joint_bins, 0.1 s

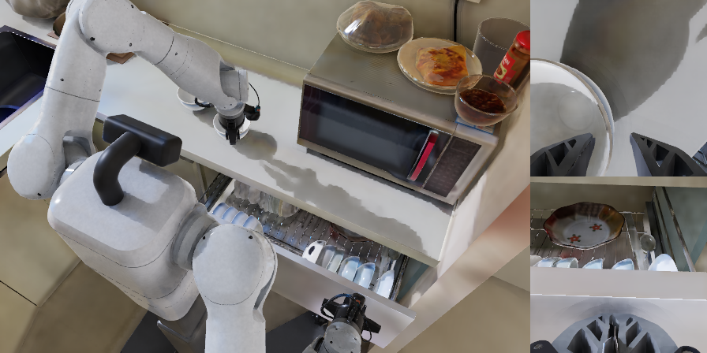R joints 27 65 -64 -110 33 1 12, 222 -412 -99, 81 0 -58, 0 -100 0, 0. L joints -43 -88 63 -98 -127 40 3, 451 101 73, 23 14 -96, -82 -51 -27, 25. Camera -205 -362 951, 52 28 -81, 47 -88 0

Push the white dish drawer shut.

132 127 127 129 128 130 127 0 127 128 128 128 128 128 127 82
